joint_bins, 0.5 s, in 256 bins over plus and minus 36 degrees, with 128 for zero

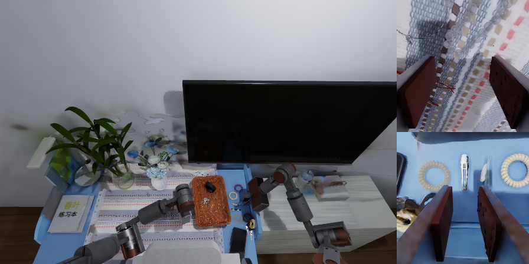R joints 139 -58 -115 -93 71 112 -52, 422 -293 103, 0 37 -93, 100 0 0, 19. L joints -119 -106 156 -89 -23 120 -5, 384 66 43, -4 10 -99, -94 -34 0, 42. Camera -51 -37 1222, 67 -1 -75, -2 -100 -1

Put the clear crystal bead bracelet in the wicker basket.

128 128 128 128 128 128 128 54 134 127 129 137 136 120 133 143
